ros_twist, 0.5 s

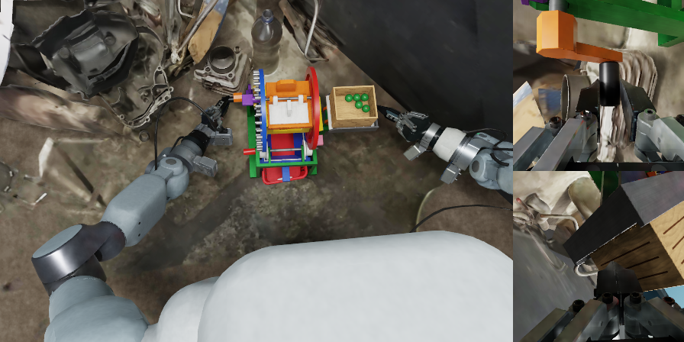R 451 -291 225, 65 72 -25, -56 67 48, 0. L 558 90 95, 79 -52 -32, -37 0 -93, 16. Camera 104 48 1194, 22 -2 -98, -9 -100 0

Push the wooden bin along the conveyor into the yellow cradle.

right_twist: {linear: {x: 0.000, y: 0.020, z: 0.000}, angular: {x: 0.00, y: 0.00, z: 0.00}}
right_gripper: {position: 0.000}
left_twist: {linear: {x: 0.000, y: 0.000, z: 0.000}, angular: {x: 0.00, y: 0.00, z: 0.00}}
left_gripper: {position: 0.000}
